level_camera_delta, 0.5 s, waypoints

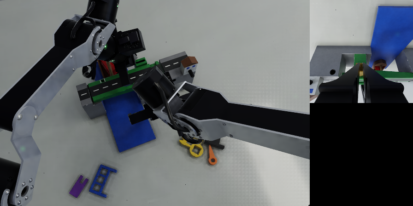R 4 550 260, -22 82 53, -92 -1 -38, 5. L -56 534 386, 35 83 43, -25 -36 90, 4. Camera 636, 0 91 42, 100 0 0

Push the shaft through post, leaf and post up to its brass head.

R515471466506494500537 L476460489496496501531
